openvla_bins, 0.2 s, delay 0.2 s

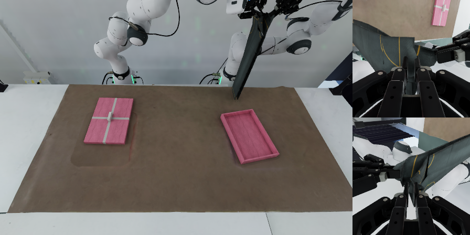R 361 -451 765, 71 9 70, -64 50 59, 11. L 426 -453 777, -65 49 58, -75 -32 -58, 12. Camera 894, 3 -58 -81

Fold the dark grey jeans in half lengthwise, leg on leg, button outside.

114 136 129 127 127 130 1 115 135 129 128 128 128 0
